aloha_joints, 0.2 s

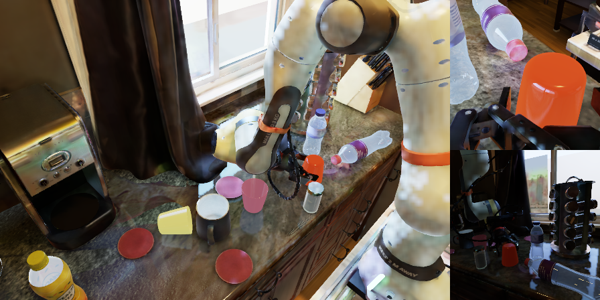R joints -3 31 9 -130 -48 98 -11, 326 -134 47, -52 -75 -41, -82 57 0, 88. Camera -7 548 749, 55 -50 -66, -67 -74 0
[-0.047, 0.537, 0.155, -2.269, -0.837, 1.704, -0.200, 1.00]

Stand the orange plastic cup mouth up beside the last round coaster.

[-0.054, 0.522, 0.150, -2.296, -0.848, 1.744, -0.202, 1.00]
